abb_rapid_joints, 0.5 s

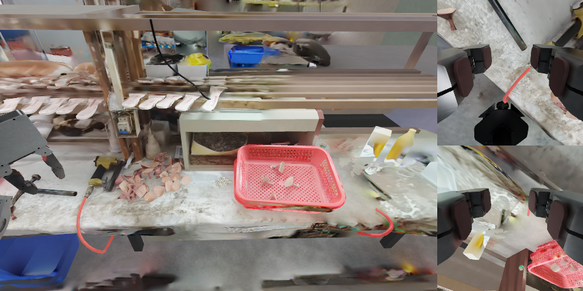R joints 155 -28 81 94 67 -127 -25, 420 -773 220, 37 -2 -93, -50 84 -21, 74. L joints -143 -66 101 -89 -28 128 -59, 586 628 133, 17 5 -99, 73 -67 9, 78. Torso joints 169. Base. Camera 56 3 701, 80 0 -60, 0 -100 1
T_ROB_R: MoveAbsJ [155.5,-27.9,80.8,94.3,66.9,-127.1,-25.4], vmax, fine, tool0;
T_ROB_R: g_MoveTo 73.5;
T_ROB_L: MoveAbsJ [-143.0,-66.2,100.6,-89.3,-28.5,128.1,-59.3], vmax, fine, tool0;
T_ROB_L: g_MoveTo 77.8;
Set_torso [169.2];
Set_base [0.0,0.0,0.0];

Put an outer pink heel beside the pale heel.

T_ROB_R: g_MoveTo 73.4;
T_ROB_L: MoveAbsJ [-152.6,-89.8,121.8,-67.6,-31.0,118.8,-80.8], vmax, fine, tool0;
T_ROB_L: g_MoveTo 77.1;
Set_base [0.0,0.0,-0.3];
